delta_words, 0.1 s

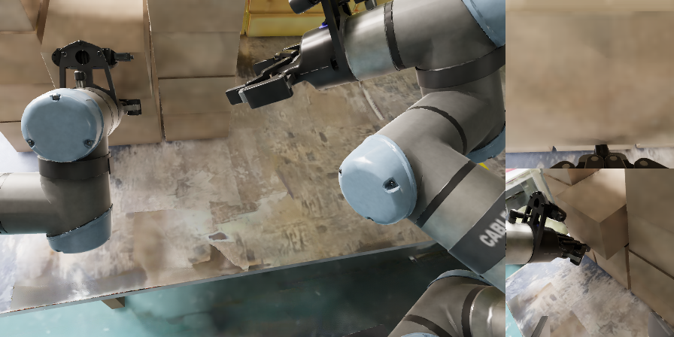R 35 373 372, -73 65 21, 45 22 86, 88. L -203 536 444, -13 71 69, 98 1 18, 0. Camera 754, 11 85 52, 99 -13 0

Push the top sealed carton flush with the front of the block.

R right 0 tipaway 0 L left 6 away 29
